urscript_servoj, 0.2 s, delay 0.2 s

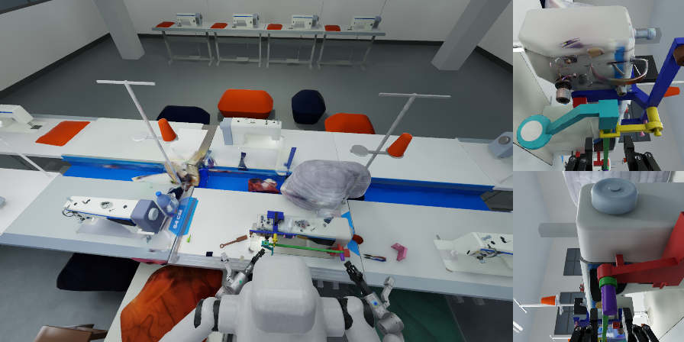R joints -68 19 38 -109 105 46 46, 205 -376 177, 92 40 1, 1 0 -100, 26. L joints 43 46 25 -133 -103 -8 -16, 268 49 178, 76 -65 0, 0 0 100, 33. Camera -42 72 1210, 64 0 -77, -1 -100 -1
servoj([-1.1829, 0.3384, 0.6684, -1.9083, 1.8377, 0.8044, 0.8095]) # right
rq_move(159) # right
servoj([0.7517, 0.8018, 0.4356, -2.3216, -1.8004, -0.1355, -0.2836]) # left
rq_move(136) # left

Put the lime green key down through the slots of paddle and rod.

rq_move(162) # right
servoj([0.7746, 0.8800, 0.2990, -2.2797, -1.6764, -0.0398, -0.3607]) # left
rq_move(133) # left
